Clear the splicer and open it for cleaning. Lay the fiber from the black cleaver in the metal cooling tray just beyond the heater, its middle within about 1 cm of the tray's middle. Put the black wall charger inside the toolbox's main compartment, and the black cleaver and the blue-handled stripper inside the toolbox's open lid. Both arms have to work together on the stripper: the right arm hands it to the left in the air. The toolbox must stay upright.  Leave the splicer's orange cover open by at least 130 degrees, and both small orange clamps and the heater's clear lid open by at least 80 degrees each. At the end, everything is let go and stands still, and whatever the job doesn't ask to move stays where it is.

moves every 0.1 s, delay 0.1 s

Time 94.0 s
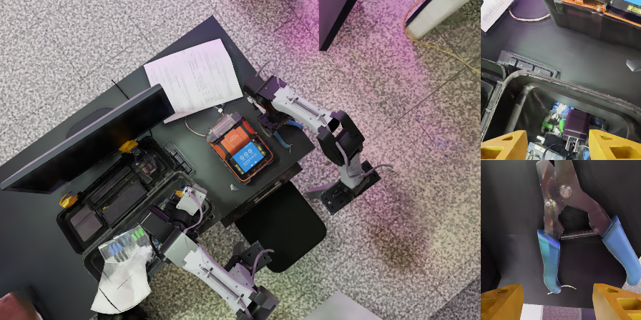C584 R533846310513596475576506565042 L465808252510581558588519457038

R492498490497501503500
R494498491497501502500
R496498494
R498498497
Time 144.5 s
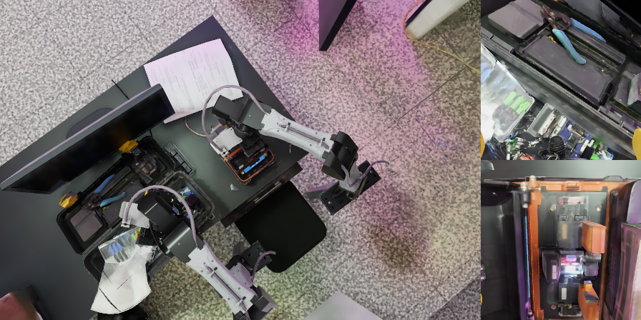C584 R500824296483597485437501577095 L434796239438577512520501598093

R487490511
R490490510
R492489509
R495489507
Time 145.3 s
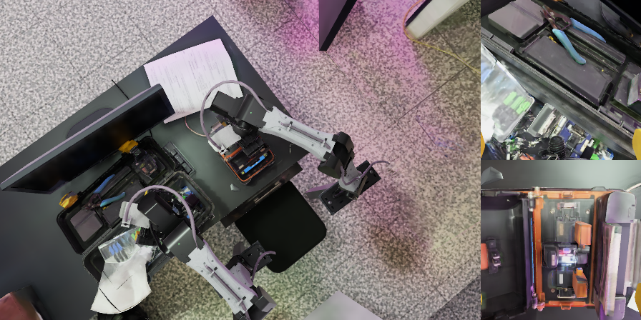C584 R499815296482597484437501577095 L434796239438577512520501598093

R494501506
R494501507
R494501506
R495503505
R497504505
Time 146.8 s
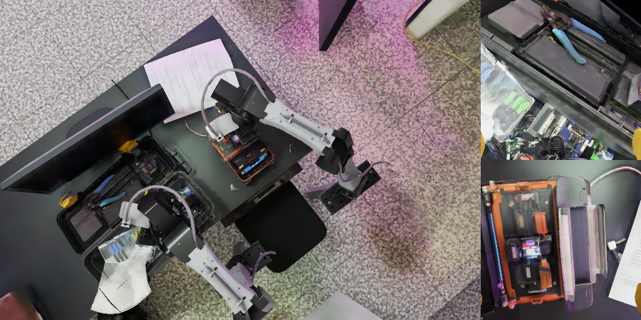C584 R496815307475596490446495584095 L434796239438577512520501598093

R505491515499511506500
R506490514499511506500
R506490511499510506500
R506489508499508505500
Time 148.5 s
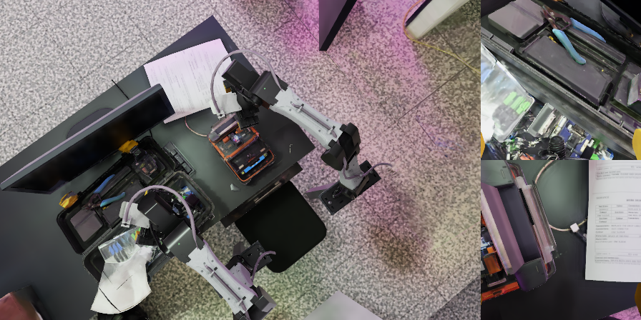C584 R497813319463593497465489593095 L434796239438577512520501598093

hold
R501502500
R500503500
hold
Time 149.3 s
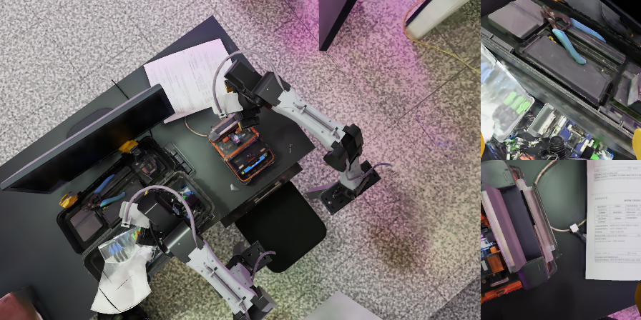C584 R497812319462593498466489594095 L434796239438577512520501598093

hold
hold
hold
hold
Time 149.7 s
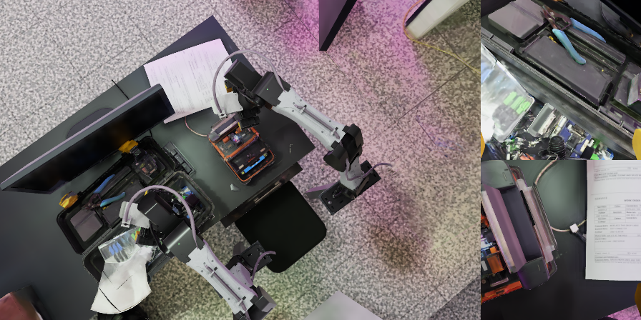C584 R497812319462593498466489594095 L434796239438577512520501598093

hold
hold
hold
hold
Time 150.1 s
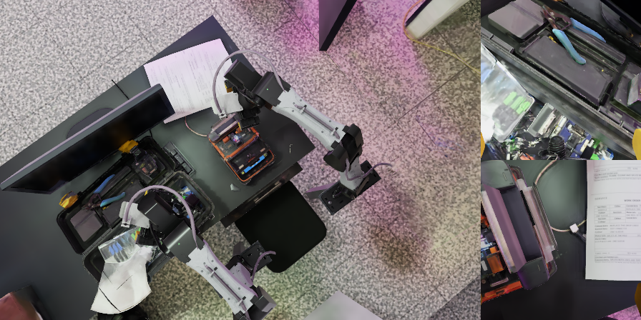C584 R497812319462593498466489594095 L434796239438577512520501598093

done
